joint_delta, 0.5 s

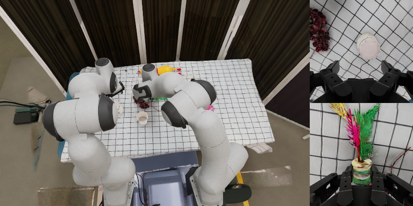R joints 41 35 -11 -111 12 145 57, 540 58 32, 0 1 -100, -99 -16 0, 31. L joints 1 5 2 -138 0 143 103, 494 281 139, -1 0 -100, -59 81 1, 85. Camera -145 27 1184, 49 0 -87, -3 -100 -2

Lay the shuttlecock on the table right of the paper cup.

R546338456421453417627474 L500499500499500500500501
